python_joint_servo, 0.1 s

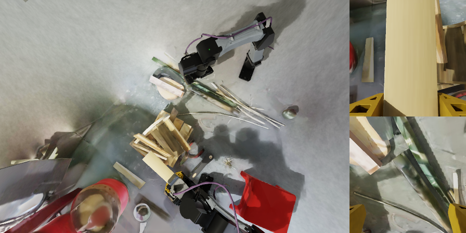R joints 45 112 109 -85 1 84, 263 -134 172, 3 2 -100, -62 -78 -3, 78. L joints -10 35 57 -62 5 9, 184 353 262, 74 -22 -64, -34 -94 -7, 45. Camera 233 219 1007, 6 -15 -99, -92 -39 0
right.servo_j([0.793, 1.956, 1.907, -1.490, 0.011, 1.467])
right.gripper.move(0.078)
left.servo_j([-0.182, 0.603, 0.998, -1.089, 0.086, 0.159])
left.gripper.move(0.045)

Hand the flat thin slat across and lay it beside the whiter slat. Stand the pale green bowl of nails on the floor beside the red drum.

right.servo_j([0.780, 1.938, 1.912, -1.493, -0.004, 1.525])
right.gripper.move(0.080)
left.servo_j([0.365, 0.797, 1.003, -1.135, 0.618, 0.711])
left.gripper.move(0.000)
